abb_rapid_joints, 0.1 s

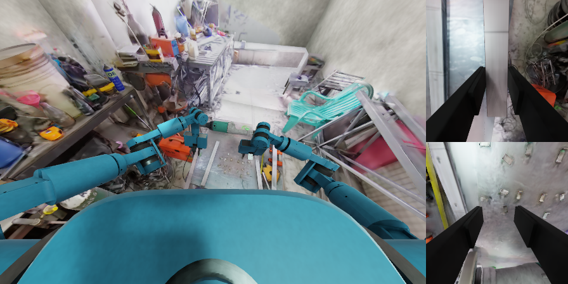R joints 143 -80 22 91 49 -101 76, 451 -224 69, 8 0 -100, 13 99 2, 42. L joints -136 -107 149 -48 -41 99 136, 485 112 52, -25 5 -97, 17 98 0, 26. Torso joints 362. Base. Camera 63 -1 755, 59 0 -81, 0 -100 0
T_ROB_R: MoveAbsJ [143.4,-79.7,22.3,90.9,49.2,-100.6,76.0], vmax, fine, tool0;
T_ROB_R: g_MoveTo 42.0;
T_ROB_L: MoveAbsJ [-135.9,-106.7,148.8,-48.4,-40.8,98.7,135.8], vmax, fine, tool0;
T_ROB_L: g_MoveTo 25.9;
Set_torso [361.7];
Set_base [0.0,0.0,0.0];

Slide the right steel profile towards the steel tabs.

T_ROB_R: MoveAbsJ [142.3,-75.2,24.5,91.7,46.3,-98.5,69.6], vmax, fine, tool0;
T_ROB_L: g_MoveTo 0.0;
